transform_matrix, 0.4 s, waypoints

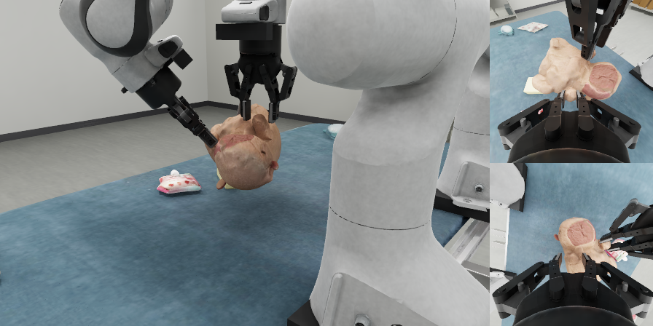R 306 96 209, 1 0 -100, 96 27 0, 46. L 397 149 159, -34 -56 -75, -84 54 -2, 22. Camera -160 654 346, 64 -71 -31, -74 -67 0
right matrix: -0.265 0.964 0.006 0.306 0.964 0.265 -0.002 0.096 -0.003 0.005 -1.000 0.209; gripper: 0.046
left matrix: -0.416 -0.843 -0.341 0.397 -0.630 0.538 -0.561 0.149 0.656 -0.018 -0.754 0.159; gripper: 0.022

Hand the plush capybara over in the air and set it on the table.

right matrix: -0.258 0.966 0.005 0.313 0.966 0.258 -0.006 0.092 -0.007 0.003 -1.000 0.250
left matrix: -0.417 -0.843 -0.340 0.396 -0.630 0.537 -0.561 0.149 0.656 -0.020 -0.755 0.159; gripper: 0.000
